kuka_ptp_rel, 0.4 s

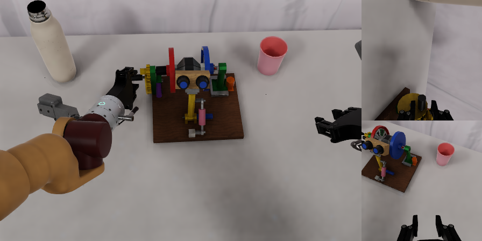R joints 53 67 -48 -112 93 54 -23, 500 -234 200, 62 26 -74, 39 -92 0, 29. L joints -91 23 134 -64 136 -11 -15, 698 115 76, 83 -27 -48, 50 1 86, 26. Camera 172 42 774, 51 -3 -86, -6 -100 0

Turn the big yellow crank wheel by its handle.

R: GRIP(29.3)
L: PTP_REL {A1 1.77, A2 -1.79, A3 -0.18, A4 3.86, A5 0.13, A6 1.43, A7 0.22}
L: GRIP(25.6)
